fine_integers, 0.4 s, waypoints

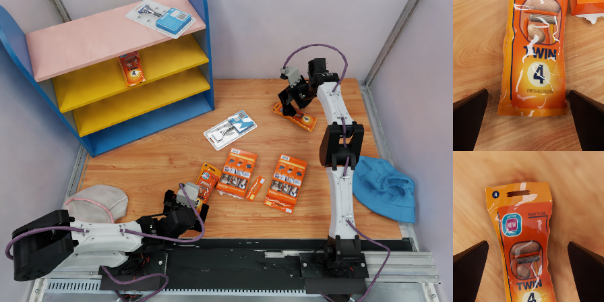R 591 -230 46, 40 47 -79, 74 -67 -2, 89. L 175 141 24, 79 -27 -55, -35 -94 -5, 90. Camera -159 0 965, 51 2 -86, 1 -100 -2
59122,-23048,4639,-25041,-10908,-8438,8946,17519,14141,2366,26052,-5071,14253,8959

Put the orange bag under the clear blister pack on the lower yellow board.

60007,-21139,1239,-24748,-11379,-8663,9000,18673,12467,1651,25245,-4977,14336,9000
